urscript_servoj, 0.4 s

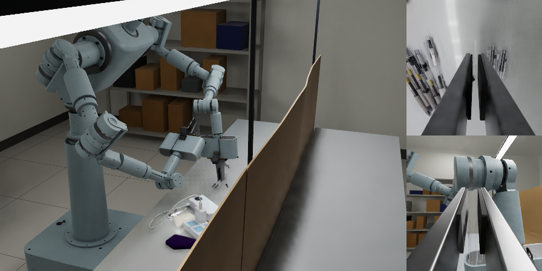R joints 5 56 -7 -79 32 -67 24, 388 -80 300, 8 88 47, 99 -10 1, 9. L joints -24 100 8 -66 -66 76 13, 478 -25 53, 11 -2 -99, -99 6 -11, 5. Camera 1001 -1676 867, -32 88 -34, 94 34 0
servoj([0.0927, 0.9751, -0.1308, -1.3803, 0.5568, -1.1624, 0.4162]) # right
rq_move(228) # right
servoj([-0.4239, 1.7456, 0.1408, -1.1554, -1.1496, 1.3218, 0.2239]) # left
rq_move(241) # left

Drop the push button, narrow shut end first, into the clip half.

rq_move(245) # right
servoj([-0.3533, 1.6532, 0.0426, -1.3999, -0.8872, 1.3748, 0.6014]) # left
rq_move(248) # left
